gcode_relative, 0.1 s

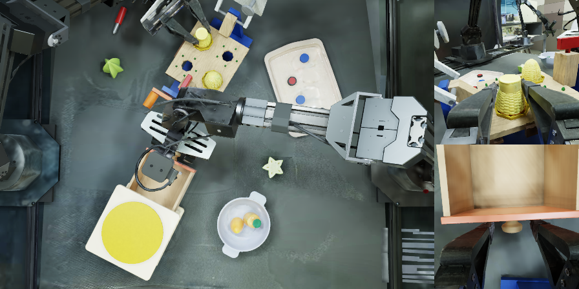R 21 87 55, -38 19 -90, 45 89 0, 43. L 275 28 110, -72 -68 16, -69 72 -2, 27. Camera -7 -7 856, 6 0 -100, 0 -100 0

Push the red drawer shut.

T1 G91 G1 X-0.1 Y-0.1 Z-0.5 A-0.1 B0.0 C0.0 S18.8
T2 G91 G1 X0.0 Y0.0 Z0.0 A0.0 B0.0 C0.0 S37.3
